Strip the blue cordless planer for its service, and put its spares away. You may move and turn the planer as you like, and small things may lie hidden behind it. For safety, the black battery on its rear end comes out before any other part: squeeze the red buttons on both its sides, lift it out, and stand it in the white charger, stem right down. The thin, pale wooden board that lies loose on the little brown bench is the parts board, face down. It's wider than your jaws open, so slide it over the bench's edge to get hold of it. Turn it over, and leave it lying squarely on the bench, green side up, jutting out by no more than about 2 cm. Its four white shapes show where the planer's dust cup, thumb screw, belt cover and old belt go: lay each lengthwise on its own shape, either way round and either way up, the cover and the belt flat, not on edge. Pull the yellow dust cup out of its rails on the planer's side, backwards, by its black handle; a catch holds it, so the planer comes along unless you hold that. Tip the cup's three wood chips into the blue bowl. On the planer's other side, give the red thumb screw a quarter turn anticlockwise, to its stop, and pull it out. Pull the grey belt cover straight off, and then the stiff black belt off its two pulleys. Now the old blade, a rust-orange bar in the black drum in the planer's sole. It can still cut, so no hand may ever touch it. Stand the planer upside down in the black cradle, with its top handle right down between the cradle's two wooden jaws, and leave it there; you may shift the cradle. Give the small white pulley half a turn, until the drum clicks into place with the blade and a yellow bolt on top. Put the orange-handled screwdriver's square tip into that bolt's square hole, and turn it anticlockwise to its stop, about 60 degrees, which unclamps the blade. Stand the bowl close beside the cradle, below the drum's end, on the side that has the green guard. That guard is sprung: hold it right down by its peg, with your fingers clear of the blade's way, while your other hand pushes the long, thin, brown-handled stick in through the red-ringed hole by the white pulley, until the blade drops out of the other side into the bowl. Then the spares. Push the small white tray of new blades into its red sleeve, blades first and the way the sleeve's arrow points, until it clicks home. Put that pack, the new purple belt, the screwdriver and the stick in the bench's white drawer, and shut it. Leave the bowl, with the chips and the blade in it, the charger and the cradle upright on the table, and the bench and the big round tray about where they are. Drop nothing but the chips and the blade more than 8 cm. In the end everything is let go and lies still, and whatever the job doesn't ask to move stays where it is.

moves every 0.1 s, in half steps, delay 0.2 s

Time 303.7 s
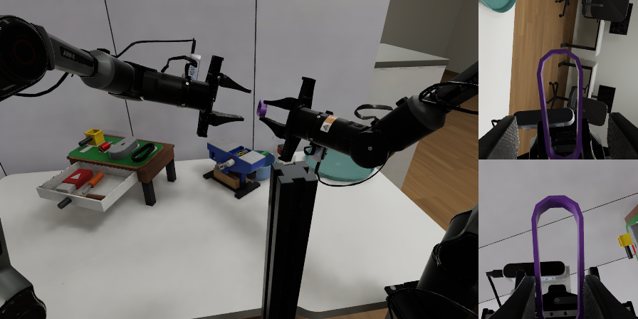C530 R512554393431500572475594476028 L501553397592528527524405520053

hold
L515504507498500498500
L526508513
L532510516498502498500
L527506519
L521502518
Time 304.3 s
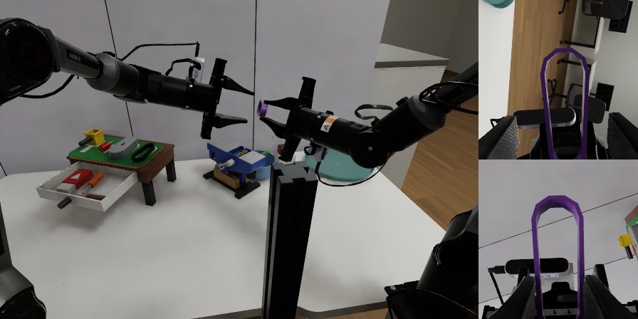C530 R512554393431500572475594476028 L503554397592528526523405521053

L517500517
L517498517
L515498517
L516498515
L514498515
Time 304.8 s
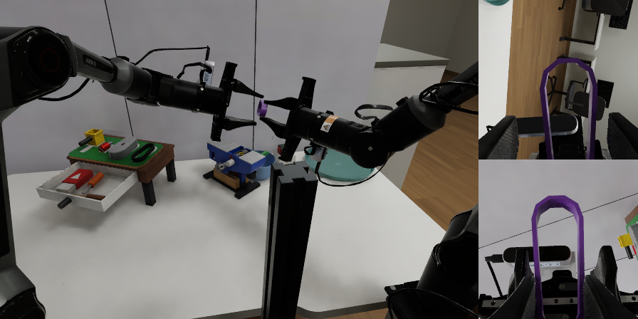C530 R512554393431500572475594476028 L508557399593528524523405521053

L508498514
L502496513
L500494510
L498492510
L498494510
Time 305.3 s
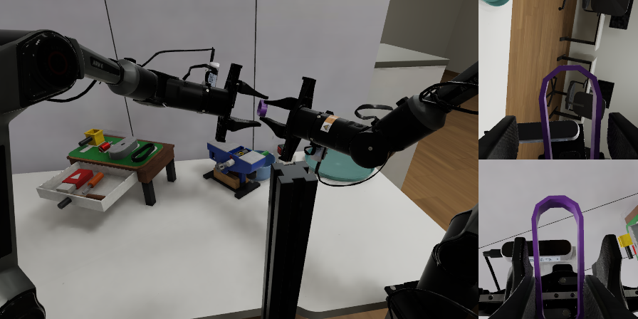C530 R512554393431500572475594476028 L510557399593528524523405521053

L499494508
L499496504
hold
hold
hold
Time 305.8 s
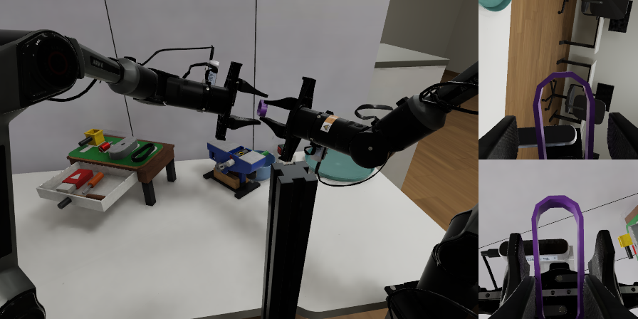C530 R512554393431500572475594476028 L510557401593528526523405521053

hold
L500500500500500500460
L500500500500500500460
L500500500500500500460
L500500500498500500468
L500500500498500500468
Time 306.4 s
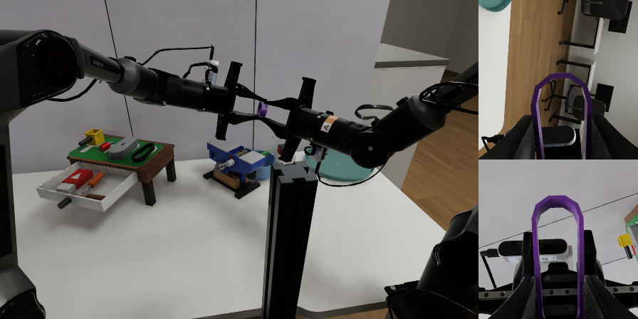C530 R512554393431500572475594476028 L510557401593528526523405521032

L500500500500500500468
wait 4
R500500500502500500519
R500500500502502500519
R500500500500502500516
hold
R500506500
